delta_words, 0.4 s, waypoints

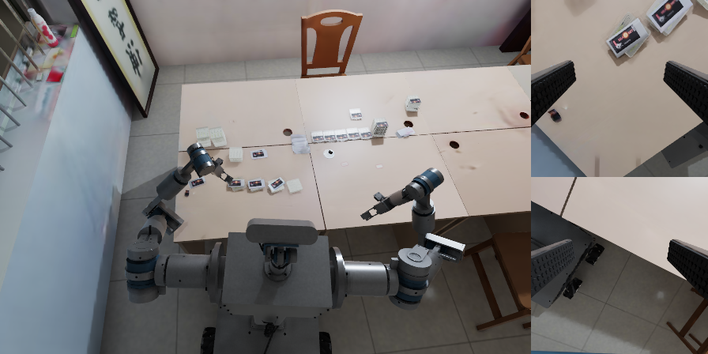R 467 1193 508, -3 97 22, 84 -9 53, 93. L -179 1235 685, 15 96 22, 84 0 -55, 90. Camera 1388, 1 87 49, 100 -2 0

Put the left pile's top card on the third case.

R left 2 up 2 away 2 tipaway 0 L left 13 up 3 near 3 ccw 1 open 3
